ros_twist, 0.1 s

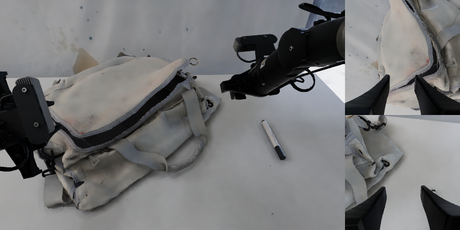R 477 -197 130, 62 13 -78, 21 -98 0, 52. L 327 199 180, 85 -24 -46, -52 -26 -82, 38. Camera -2 -25 449, 78 1 -63, 0 -100 -1

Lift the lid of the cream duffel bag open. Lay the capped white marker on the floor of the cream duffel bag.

right_twist: {linear: {x: -0.053, y: -0.079, z: -0.037}, angular: {x: 0.00, y: 0.05, z: -0.15}}
right_gripper: {position: 0.052}
left_twist: {linear: {x: -0.018, y: 0.000, z: -0.005}, angular: {x: 0.20, y: -0.20, z: -0.16}}
left_gripper: {position: 0.038}
